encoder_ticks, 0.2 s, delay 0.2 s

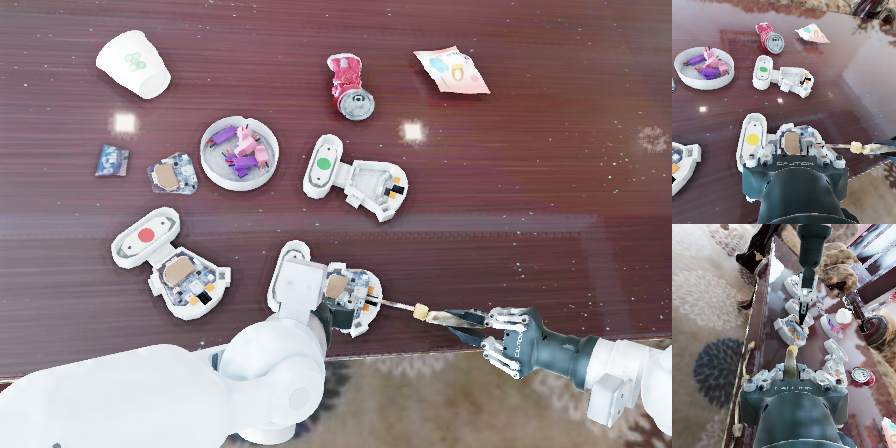R joints -22 17 -57 107 -2 10 2, 389 -141 48, 50 68 -54, 75 -1 67, 20. L joints 4 -44 68 -112 -97 5 -43, 446 18 38, 55 -39 -74, -34 -91 23, 40. Camera 156 200 866, 41 -21 -89, -10 -98 19
1796,2244,1400,3263,2020,2157,2072,20,2091,1549,2820,771,939,2106,1561,40

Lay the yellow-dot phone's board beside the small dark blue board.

1796,2244,1400,3263,2020,2156,2072,0,2097,1544,2821,779,939,2101,1570,0
